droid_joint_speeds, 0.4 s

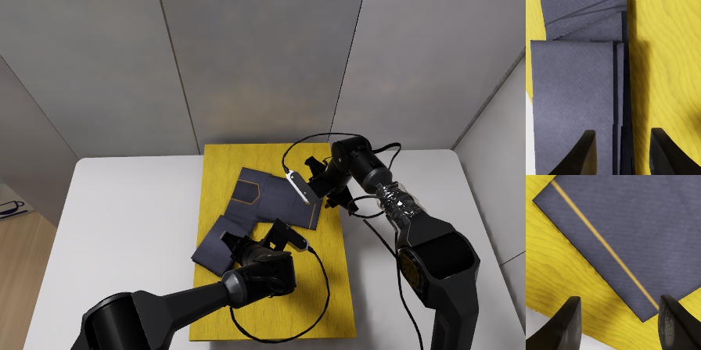R joints 20 120 -101 3 68 -107, 420 -143 135, 8 10 -99, 81 58 13, 40. L joints -62 110 -77 37 68 -45, 280 45 149, 48 27 -83, -42 -76 -49, 29. Camera -12 15 941, 53 -1 -85, -2 -100 0

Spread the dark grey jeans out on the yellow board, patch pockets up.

[0.02, 0.04, 0.02, -0.02, -0.02, -0.13, 0.59, 0.07, -0.30, 0.39, -0.16, -0.29, -0.03, 0.75]
